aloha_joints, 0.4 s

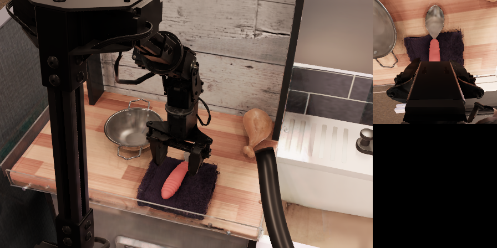R joints -3 11 34 -1 50 4, 260 -13 48, -8 1 -100, -10 -99 0, 45. Camera -211 -176 560, 71 23 -66, 30 -95 0
[-0.046, 0.191, 0.597, -0.016, 0.874, 0.061, 0.88]

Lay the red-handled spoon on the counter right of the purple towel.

[-0.038, 0.269, 0.621, -0.008, 0.784, 0.056, 0.00]
